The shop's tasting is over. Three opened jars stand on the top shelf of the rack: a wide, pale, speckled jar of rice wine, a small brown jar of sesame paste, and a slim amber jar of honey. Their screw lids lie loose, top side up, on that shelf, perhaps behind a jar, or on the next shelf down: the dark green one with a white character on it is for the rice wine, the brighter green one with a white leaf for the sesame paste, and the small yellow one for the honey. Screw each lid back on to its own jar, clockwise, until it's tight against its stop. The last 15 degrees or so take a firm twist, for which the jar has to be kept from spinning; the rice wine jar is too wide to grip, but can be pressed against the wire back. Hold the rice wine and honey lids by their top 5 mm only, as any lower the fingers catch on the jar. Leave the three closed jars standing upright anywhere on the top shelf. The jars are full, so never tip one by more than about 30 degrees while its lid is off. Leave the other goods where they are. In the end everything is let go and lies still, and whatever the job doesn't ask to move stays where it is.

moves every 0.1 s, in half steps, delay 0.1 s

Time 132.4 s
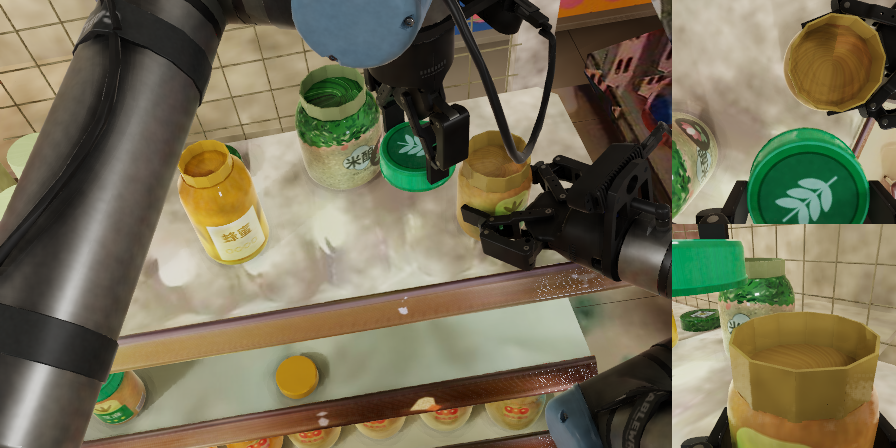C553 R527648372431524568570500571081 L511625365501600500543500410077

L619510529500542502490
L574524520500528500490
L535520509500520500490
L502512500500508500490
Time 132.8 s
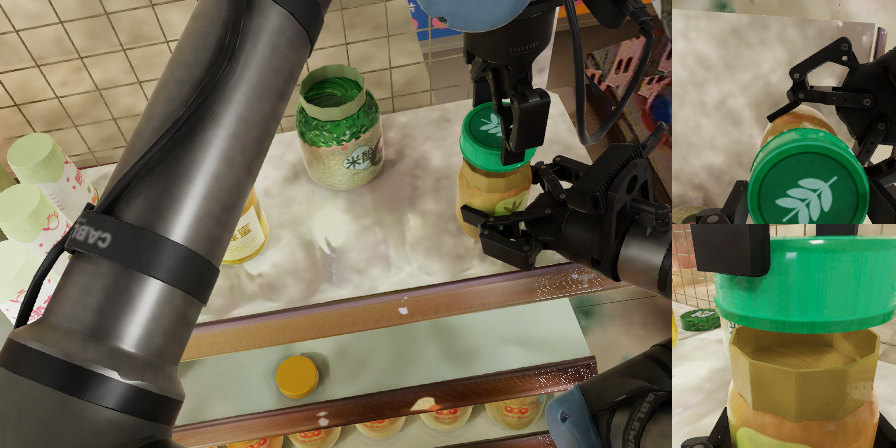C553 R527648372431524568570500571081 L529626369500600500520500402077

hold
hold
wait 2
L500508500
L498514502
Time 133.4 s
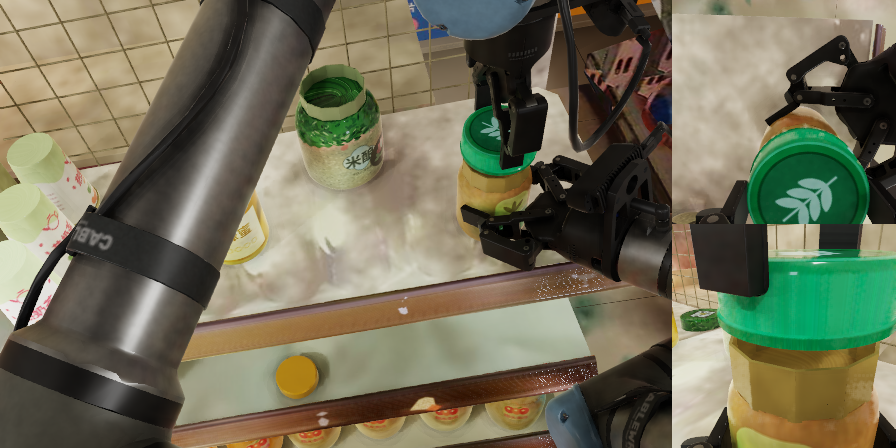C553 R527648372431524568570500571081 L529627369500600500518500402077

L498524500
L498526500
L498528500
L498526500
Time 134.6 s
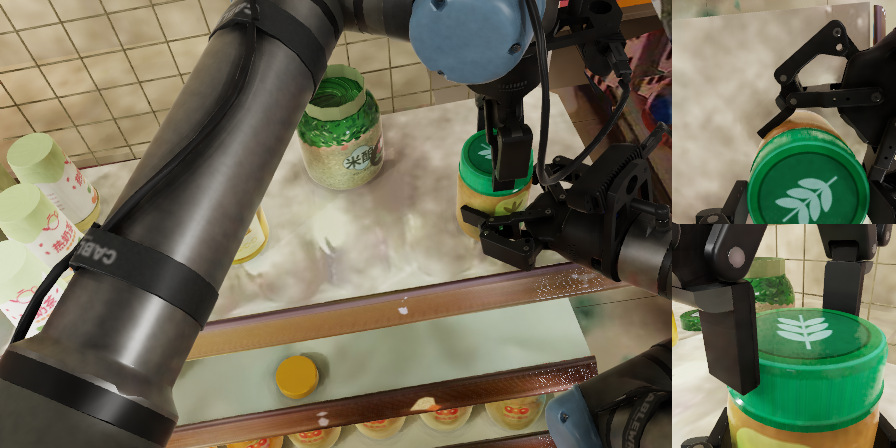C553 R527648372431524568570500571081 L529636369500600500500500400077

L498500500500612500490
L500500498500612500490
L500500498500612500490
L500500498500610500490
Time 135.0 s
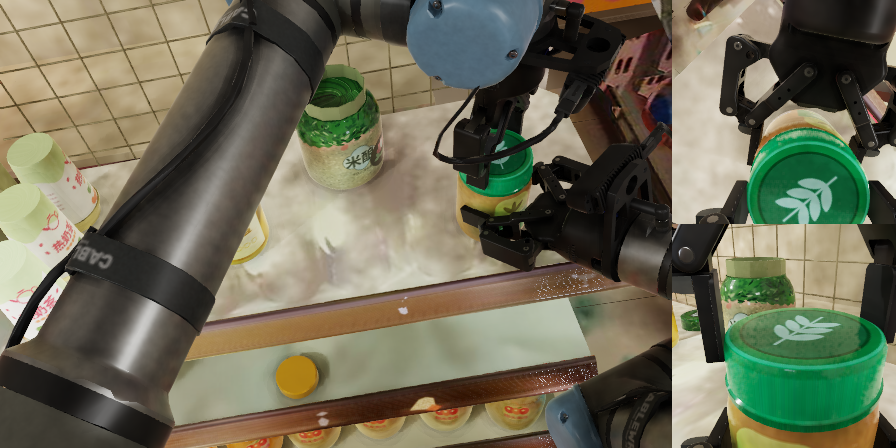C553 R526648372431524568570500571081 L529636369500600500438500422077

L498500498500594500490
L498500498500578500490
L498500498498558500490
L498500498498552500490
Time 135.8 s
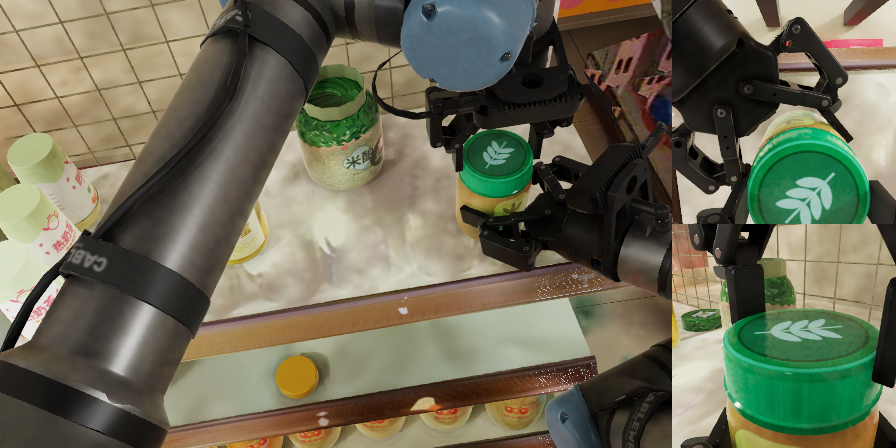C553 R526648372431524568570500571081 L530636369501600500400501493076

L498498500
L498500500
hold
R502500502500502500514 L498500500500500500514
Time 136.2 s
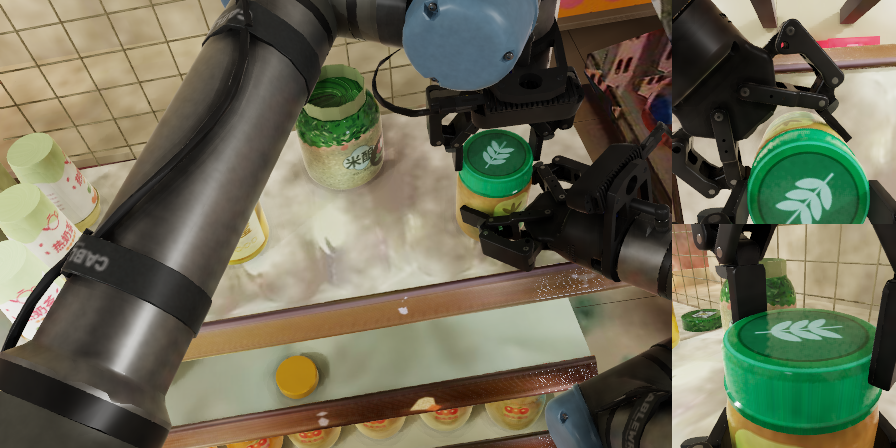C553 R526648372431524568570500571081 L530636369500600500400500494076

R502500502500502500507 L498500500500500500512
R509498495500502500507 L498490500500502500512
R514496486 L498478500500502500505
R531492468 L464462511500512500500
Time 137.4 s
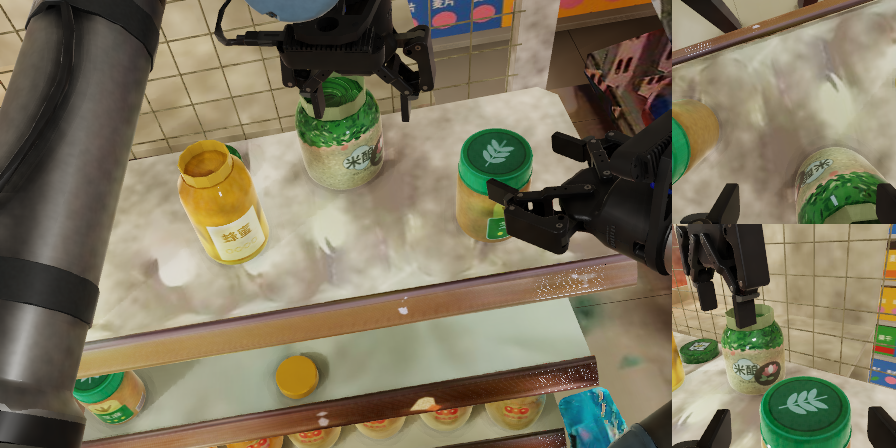C553 R531626362441528576579504561088 L493624379500600499402500520088

R409472498498518500500 L368500530500524500500
R393494499498516498500 L373528533500520500500
R385502500500518498500 L377544537502516500500
R379530511502522498500 L387566539500514500500
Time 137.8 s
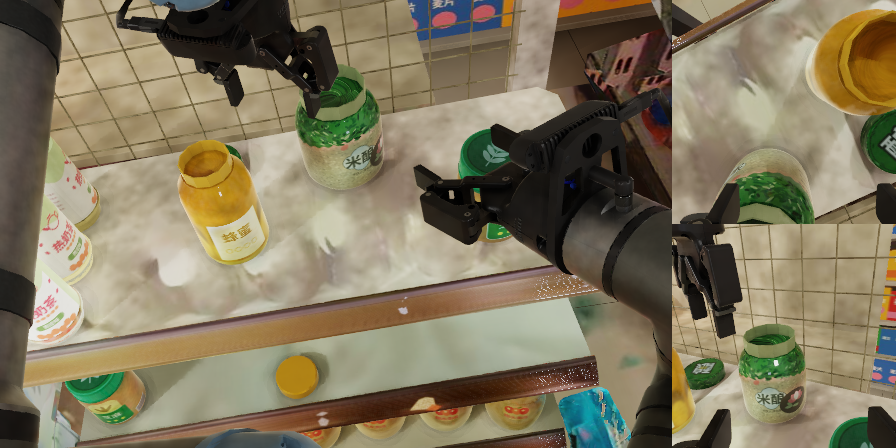C553 R514621362449529581586505552088 L469625384500600500406500535088

R382550520504528499500 L393574540500510500500
R416576535507530497500 L401576539500510500500
R447586542507532495500 L403576538500510500500
R483564534507526495500 L431556526500510500500
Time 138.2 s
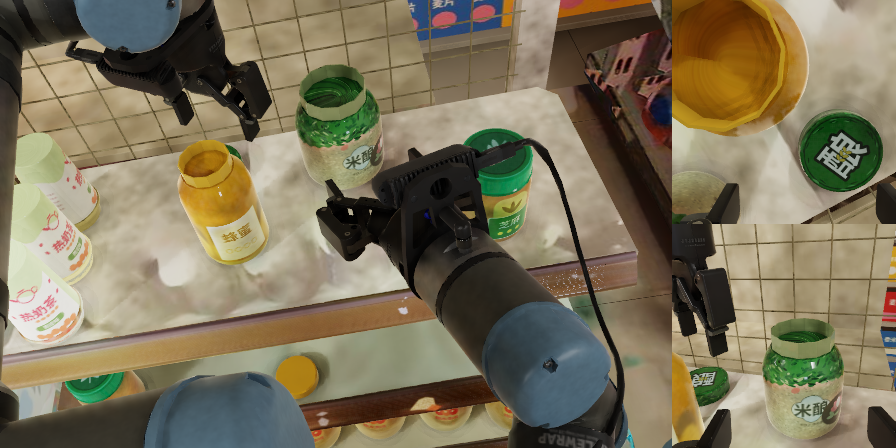C553 R495630366464527589593503536088 L450638391500600500409500541088

R491534517505518497500 L457538518500510500500
R500506502504508499500 L483514507
L491506505
hold
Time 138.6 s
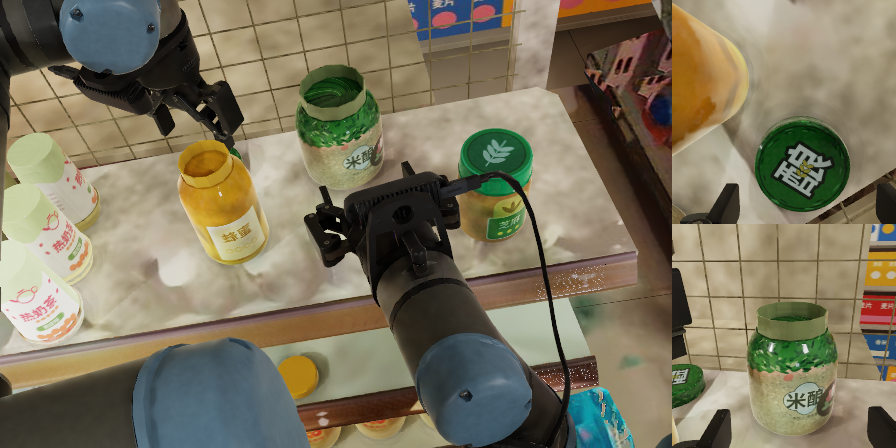C553 R494636370474524593596500527088 L442644394500600500411500546088

hold
hold
L502514502
L501526504500502498500
L503544505
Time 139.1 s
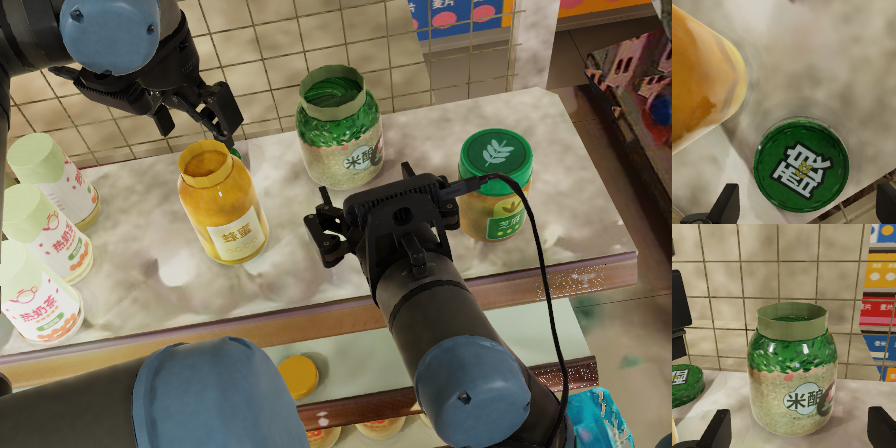C553 R494636370474524594596500527088 L442645394500600500411500546088

L503550505500504500500
L502550502
L502544500
L502530500
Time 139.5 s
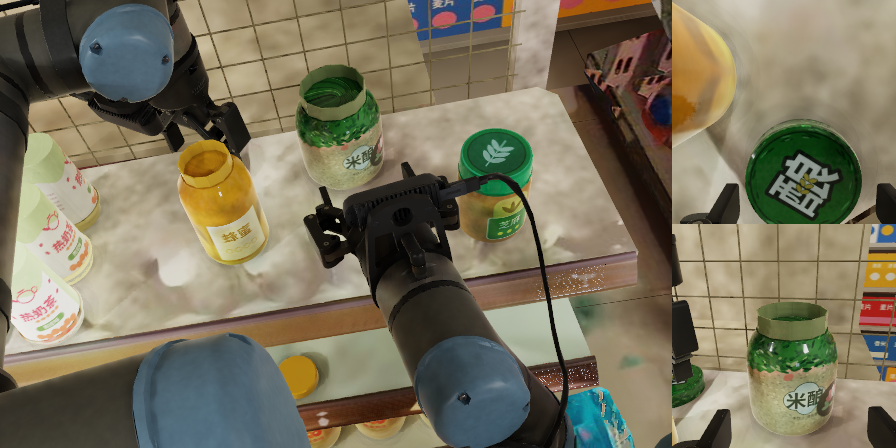C553 R494636370474524594596500526088 L443654395500600500412500548088

L502522500
L502512500
L502510498
L502504500
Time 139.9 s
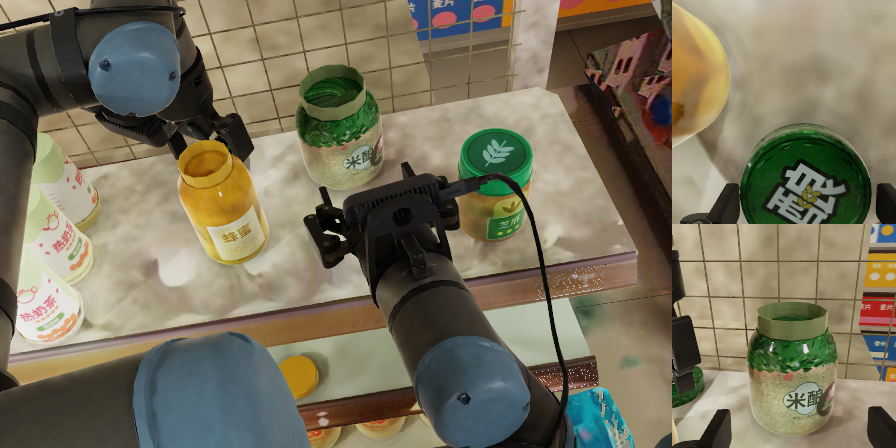C553 R494636370474524594596500526088 L443657395500600500412500548088

hold
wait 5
L500502500
hold
L500502500500500500483
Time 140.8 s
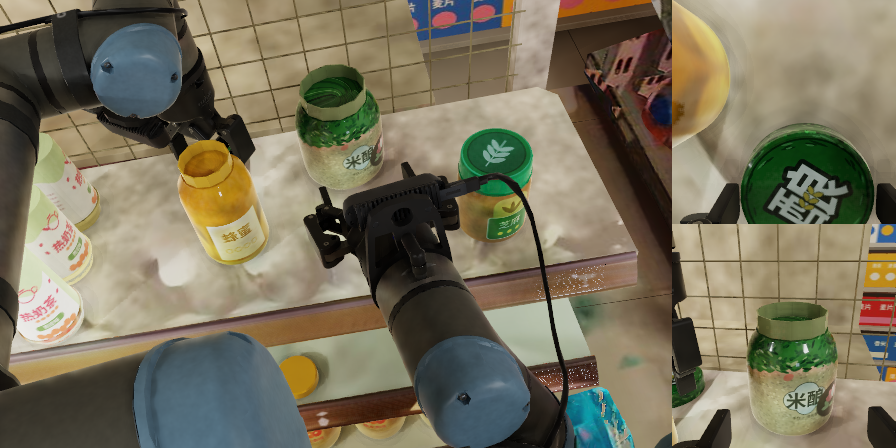C553 R494636370474524594596500526088 L443658395500600500412500548088

L500502498500500500483
L500502498498500500483
L500502498500500500487
L500490498498496500487
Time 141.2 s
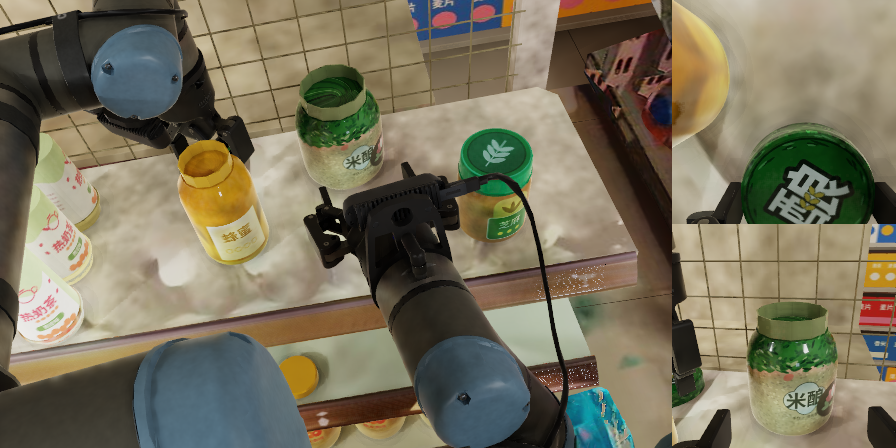C553 R494636370474524594596500526088 L443658395500600500412500548084

L500480500500492500487
L504460501500464500490
L506450503500442500490
L522418503500416500490
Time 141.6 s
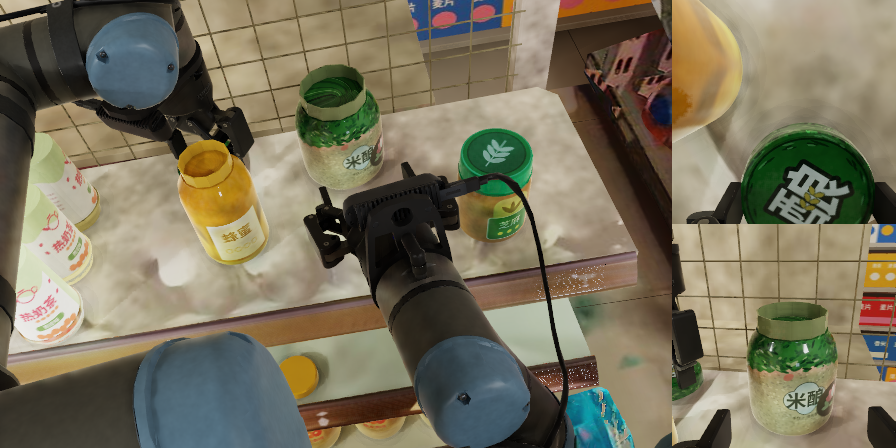C553 R494636370474524594596500526088 L443654395500600499407500536084

L536396504500408500490
L552384502502400500490
L555386500502400500490
R496502516 L562400491500398500490
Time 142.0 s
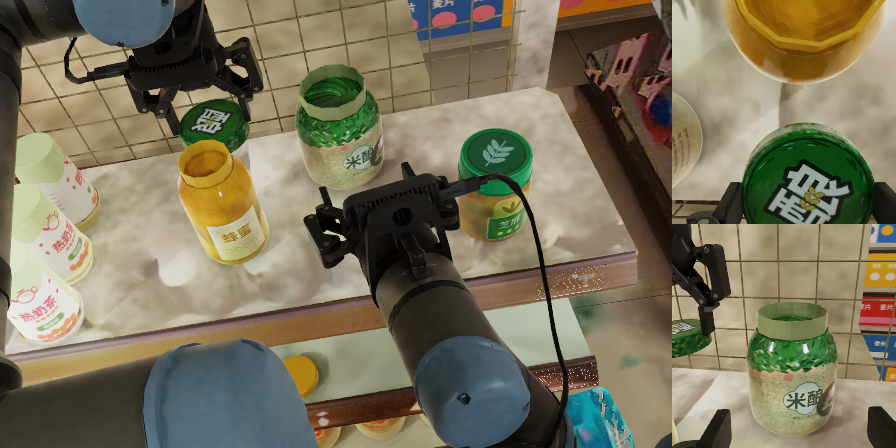C553 R494636370474524594596500526088 L450636395500600500402500479084

R491506529 L565414484500396500490
R483512556 L574438469500394500490
R479516570 L577452463500396500490
R480518576 L581468462500396500490
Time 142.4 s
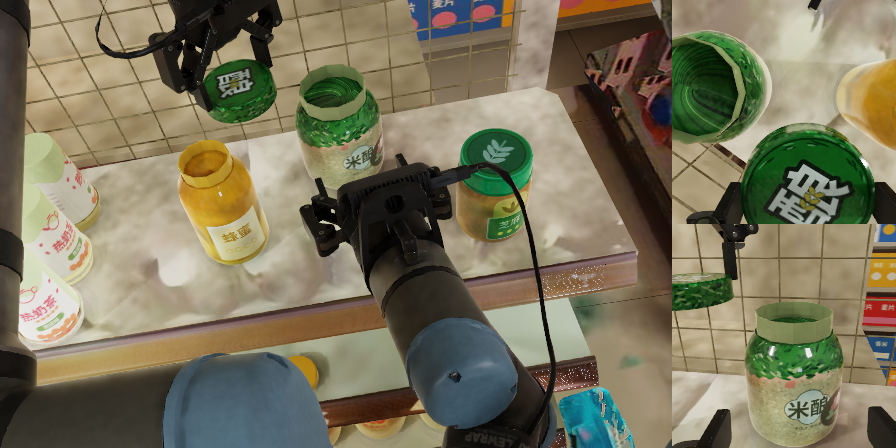C553 R492638376474524594596500527088 L462622392500600499435500424084

R483516568 L582476470502396500490
R485512554 L587490501502396500490
R487510545 L588498530502398500490
R491506531 L575510552500408500490
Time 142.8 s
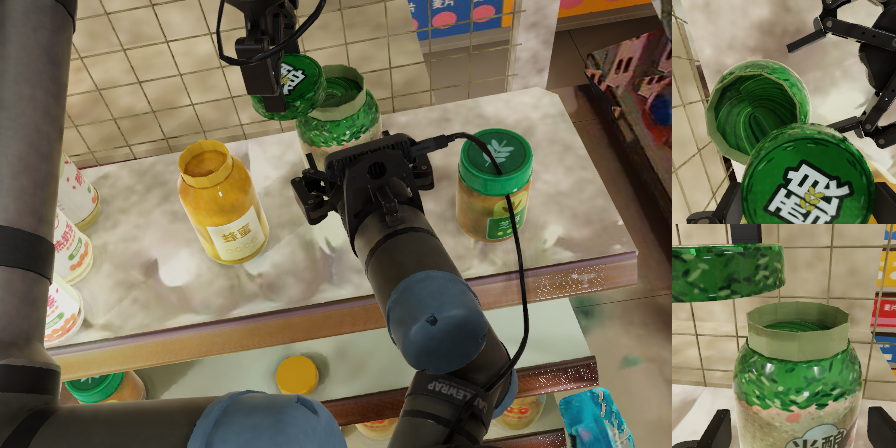C553 R488641387474524594596500527088 L477619389500600500495500400084

R494504525 L557520551500418500490
R498502514500500500483 L529518533500446500490
R499500506500500500483 L512514514500468500490
R500500500500500500484 L500506502500490500490
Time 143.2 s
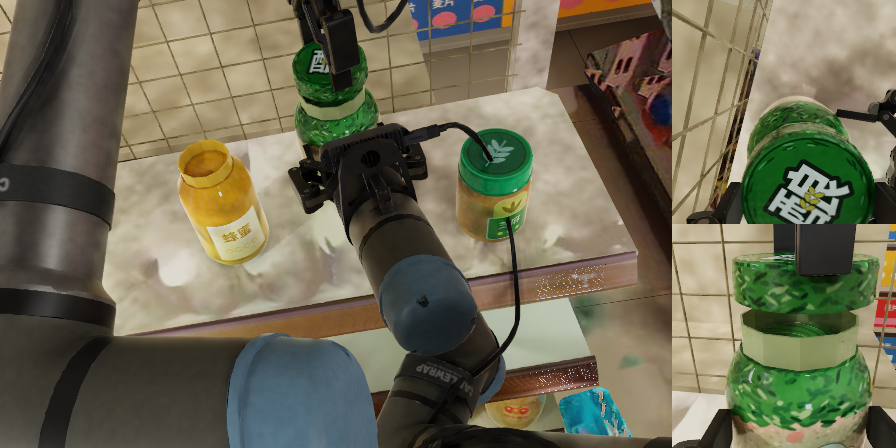C553 R488642391474524594596500526086 L486622396500600500540500408084

R500498500500500500485
R500498500500500500485
R500498500500500500485
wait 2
L496506499
L492512499
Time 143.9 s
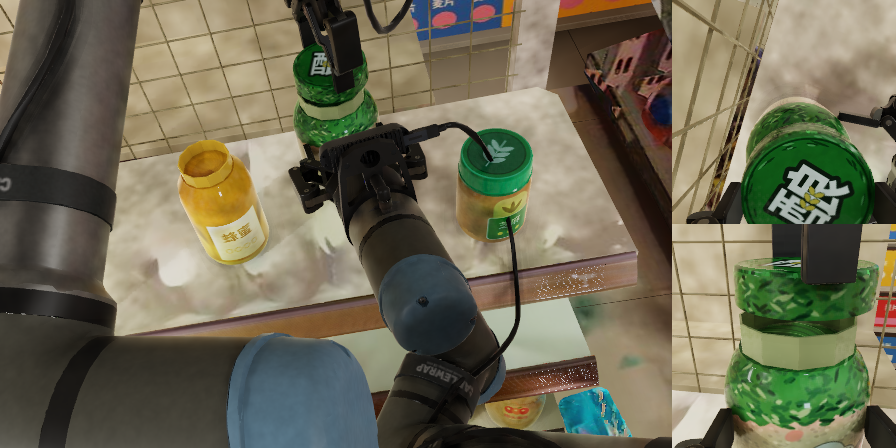C553 R487642391474524594596499527085 L486622396500600500543500410084

L494522497
L498524498
L500524498
L500522500
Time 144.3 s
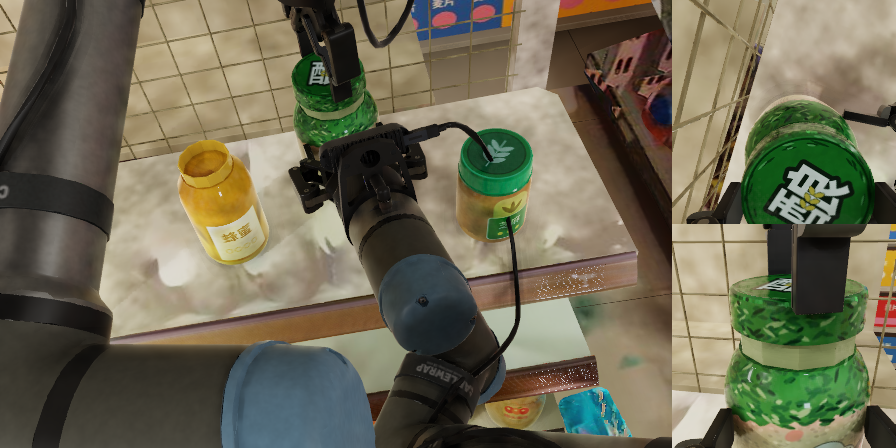C553 R487642391474524594596499527085 L485626396500600500543500410084

L500516500
L500512498
L500506498
L500506498
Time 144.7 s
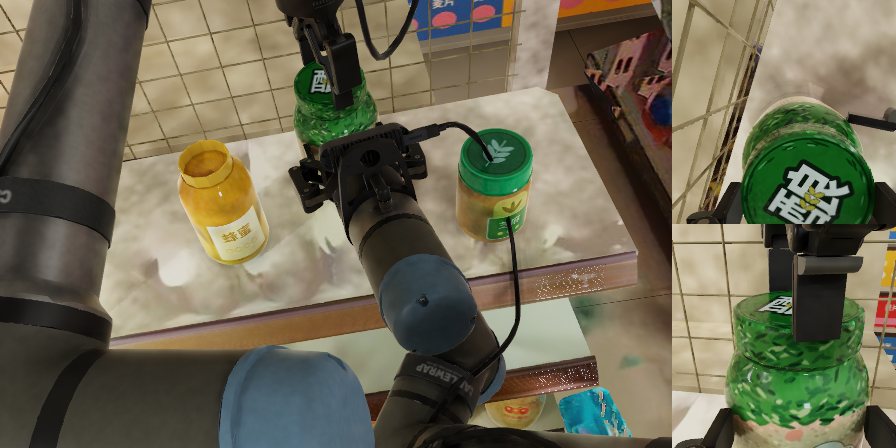C553 R487642391474524594596500527085 L485629396500600500543500410084

L500504498500522500490
L500504498500544500490
L500502498500574500490
L500500498498588500490
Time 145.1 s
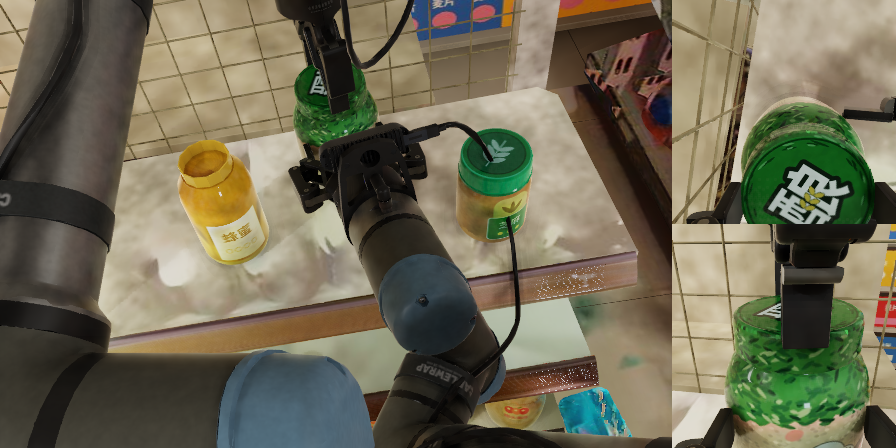C553 R487642391474524594596500527085 L485629396500600500527500404084

L500500498498600500490
L500500498498600500490
L500500500500600500490
L500500498500598500490
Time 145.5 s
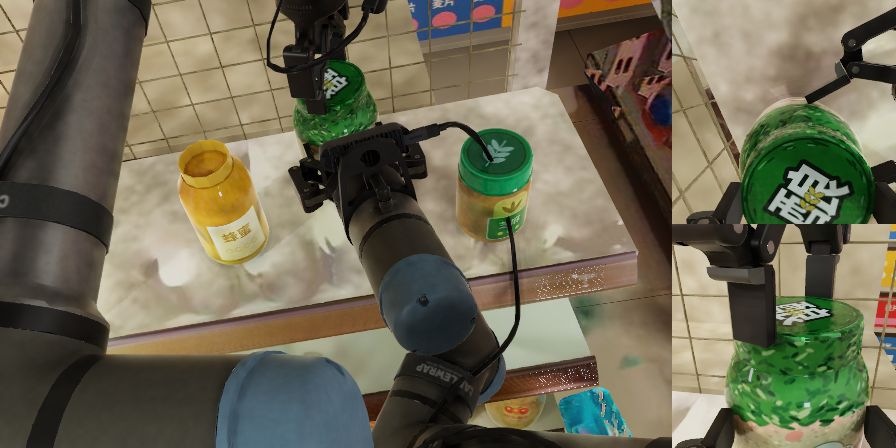C553 R487641391474524594596500527085 L485630397500600500467500406084

L502500498500584500490
L502500498500570500490
L502500498500552500490
L500500498500546500490
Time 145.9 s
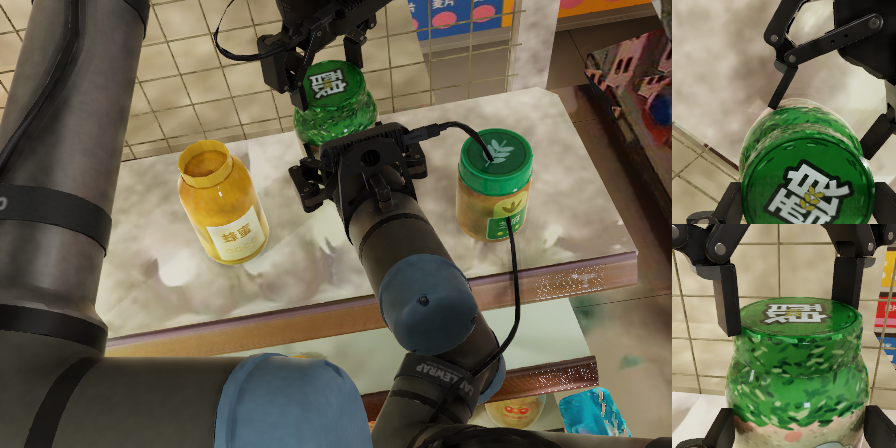C553 R487641391474524594596500527084 L486630397500600500425500434084

L501500496500534500490
L501500496498530500490
R500502500500500500514 L501500496498516500490
R500504502498500500506 L501500496498508500490
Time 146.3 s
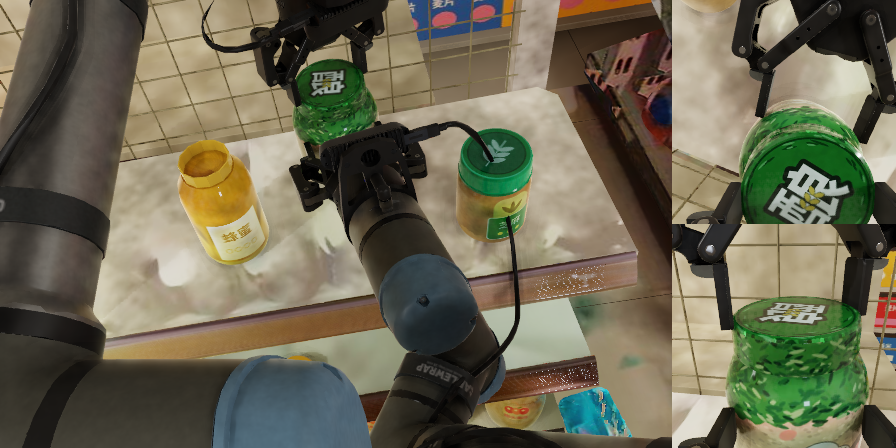C553 R487641391474524594596500527082 L485629397500600500413500451084

R502504500498500500507
R500504500
R500504498
R500506500
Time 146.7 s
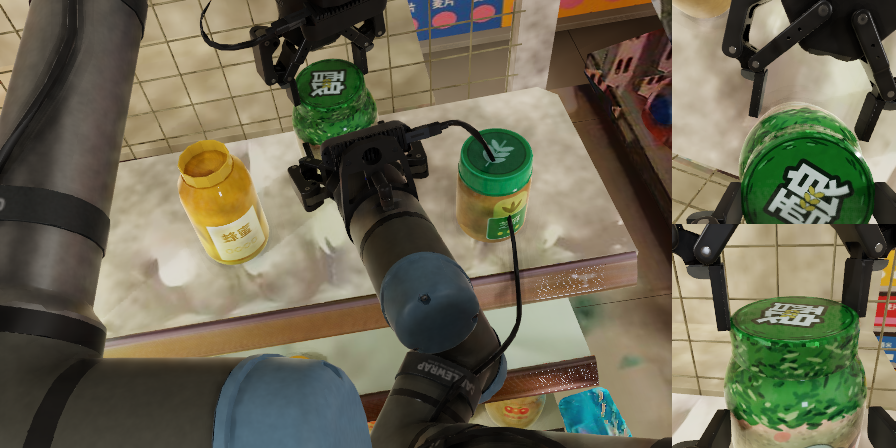C553 R488641391474524594596500527088 L486629397500600500412500453084

R500506500
R500506500
hold
hold
hold
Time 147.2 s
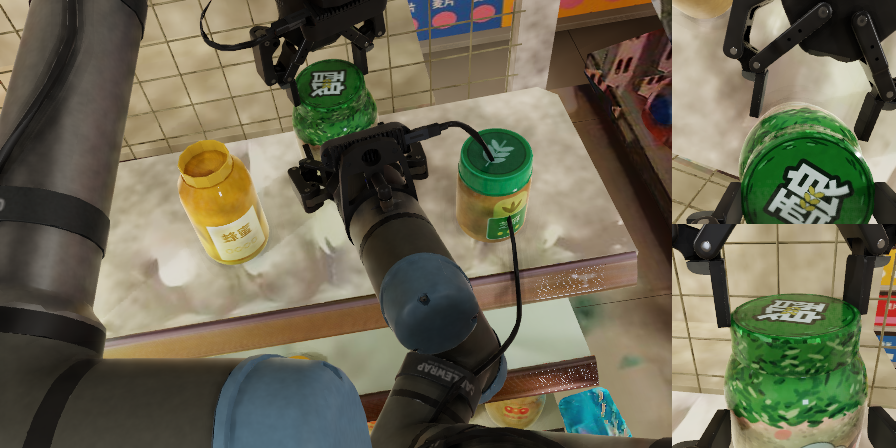C553 R488642391474525593596500527088 L486629397500600500412500453084

hold
L500502500500500500514
L500500500500500500505
R501498496 L500490500502500500505
R501498492 L500478500
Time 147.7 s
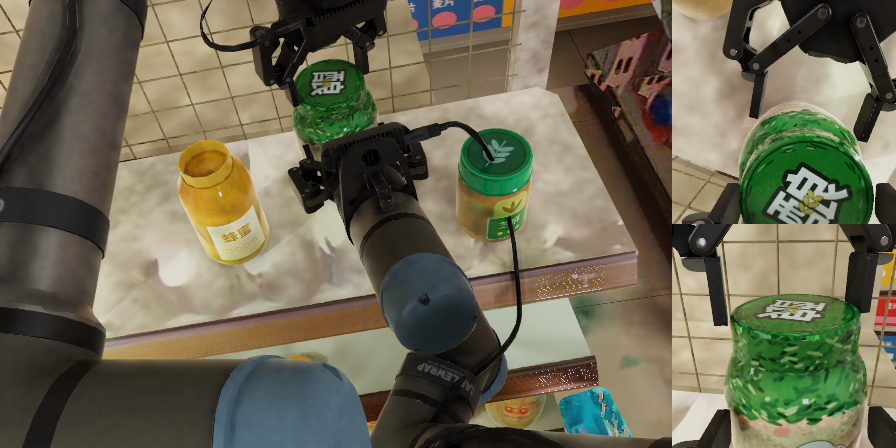C553 R488642391474525593596500527088 L486629396500600500412500453087

R504494484 L479464468512502504500
R505492481 L458456435517504507500
R506490475500496500500 L435460399519504509500
R504492472498494500500 L430460390517504507500
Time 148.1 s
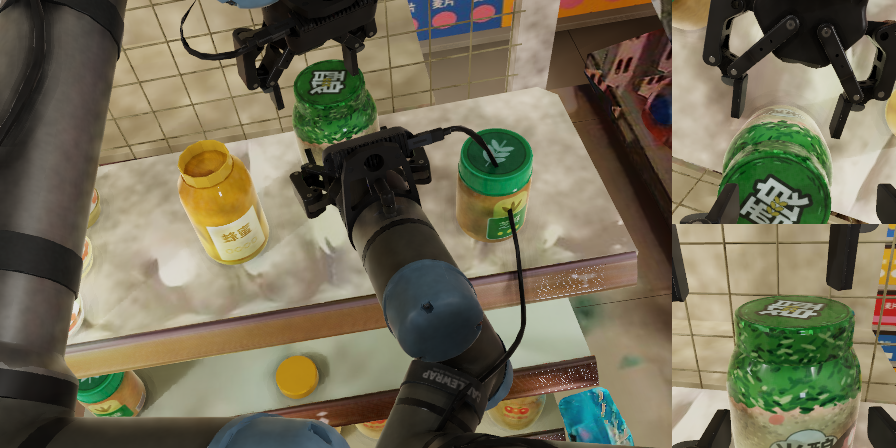C553 R488641389474525593596500527088 L481624389498600506411501454088

R501490470498490500500 L425470381515504506500
R495490467496488499500 L426474379516504504500
R489490464496486497500 L428488377513502506500
R484490459496484497500 L430500376513502506500
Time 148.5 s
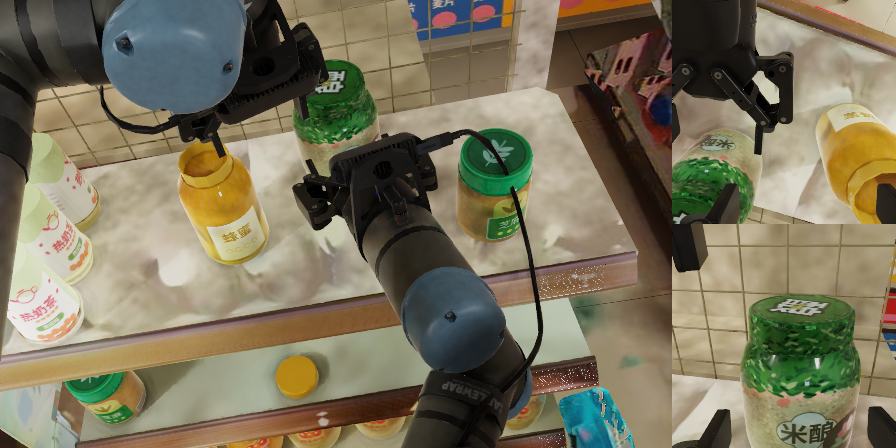C553 R489640384470526592595500531088 L470619370495599515410502456088

R480492458498484500500 L442528378511502506500
R478492460498484500500 L448546379511504506500
R478492462496484499500 L463574389512504504500
R478490462496482499500 L470586396512504504500
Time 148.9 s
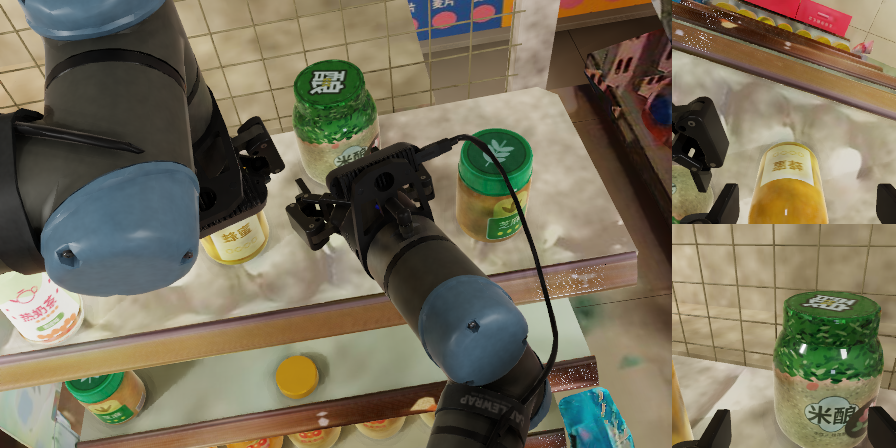C553 R485639376460529587591500541088 L458625345492597522409502458088

R480490462498482500500 L482604410510502504500
R479492464500482500500 L488612419507502505500
R481492467500482500500 L498626437509502505500
R481492467500482500500 L500630447509502505500
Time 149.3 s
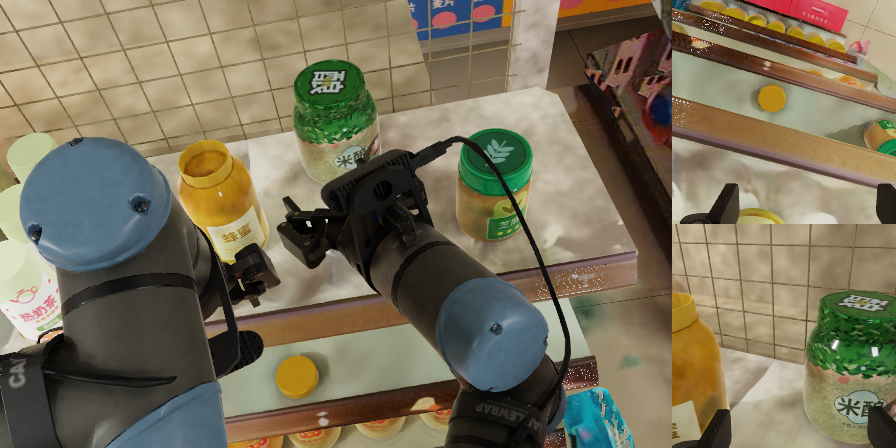C553 R481638370451530582586500551088 L455644328490595528408502460088

R481492467500482500500 L507636469512502504500
R481492465502482502500 L510636485513502506500
R479492464502482502500 L517638509515504506500
R480490462502482502500 L521636521513504506500
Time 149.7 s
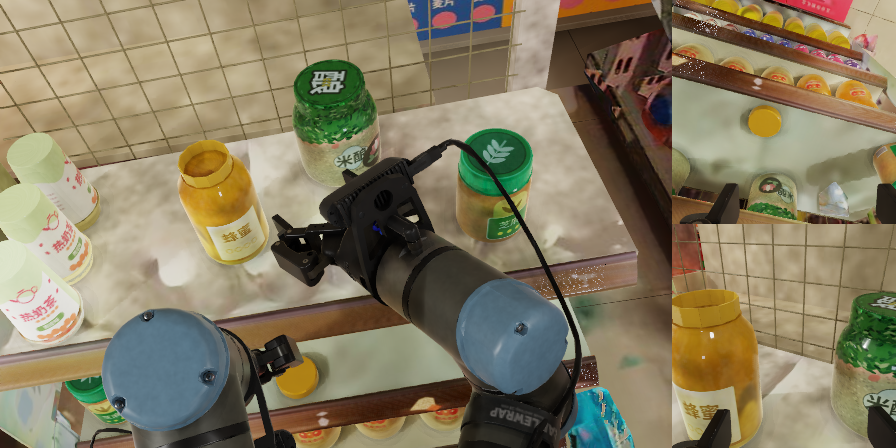C553 R478637364442530576580500560088 L456669323487593535408502461088

R478490462502484502500 L523628536513504506500
R480492460504484503500 L524622540513502506500
R478492460504484503500 L523612544513502506500
R480490462504482503500 L522606544511502506500
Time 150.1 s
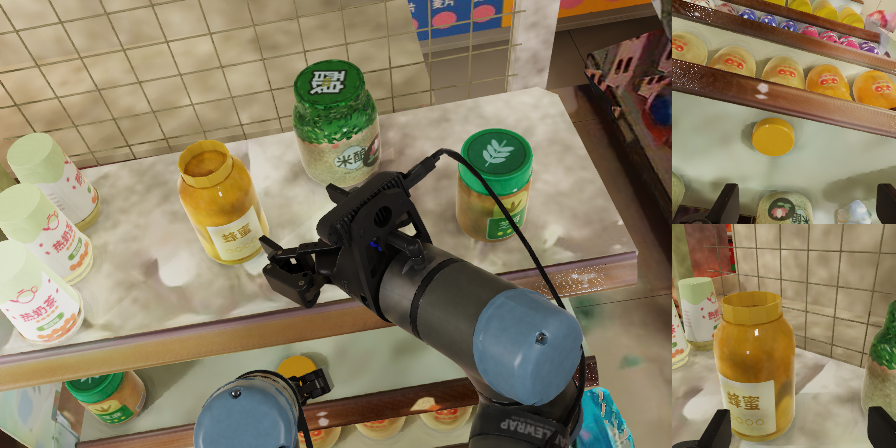C553 R474636357435529570573500568088 L460692329485589543407502463088

R482490471503482505500 L520594544511502506500
R487492478505484505500 L516586539511502506500
R496496489504490503500 L513570536509500505500
R499498494502492502500 L509558532509502505500
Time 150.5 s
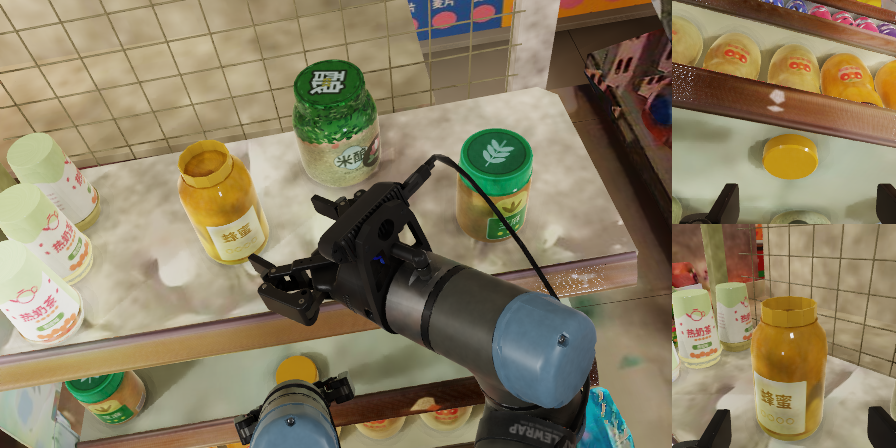C553 R471635352427525563566500575088 L464709337482585550407501464088

L500534538511502506500
L491518543513502506500
L488504539509500505500
L489500529
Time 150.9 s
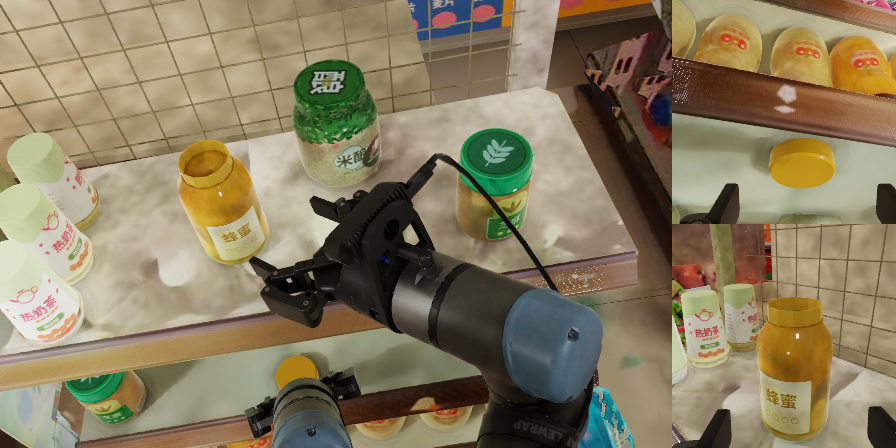C553 R471634352425525562564501577088 L464715343480581555406500466088

L494498513
L497498508
hold
hold
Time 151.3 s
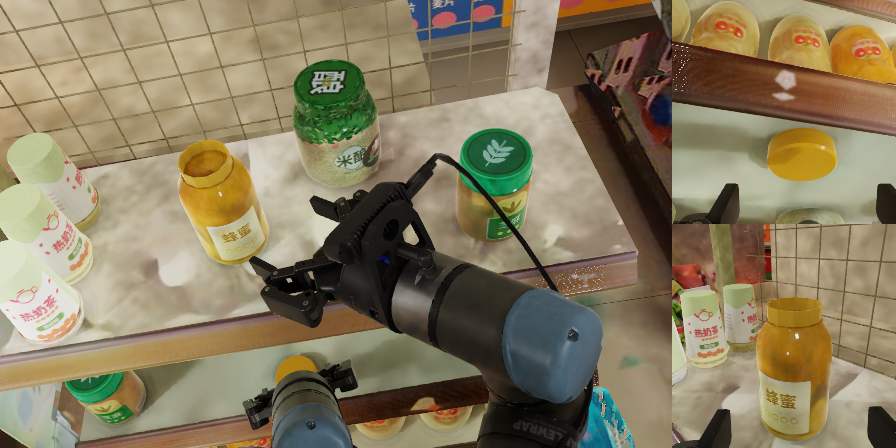C553 R471634352425525562564500577088 L463715346479580556406500465088

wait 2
L496510514
L490522523
L487538530
L487542532
L489540529
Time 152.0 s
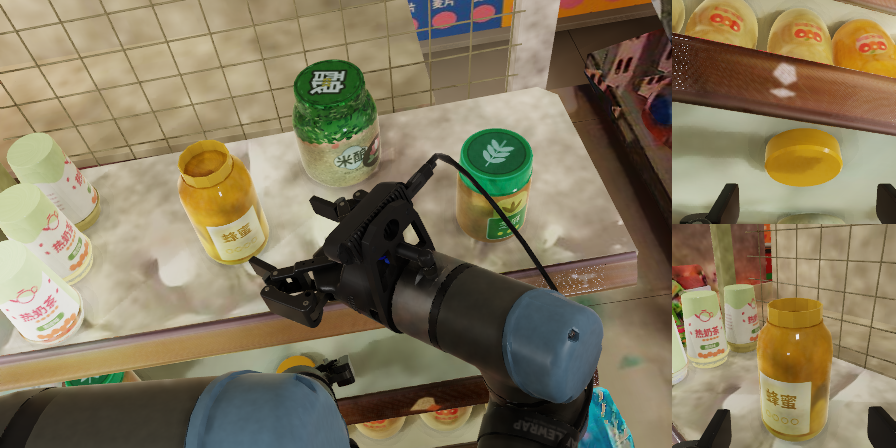C553 R471634352425525562564500577088 L461719349479580556406500465088

L490534525
L494522515
L496516512
L497506504500500500460
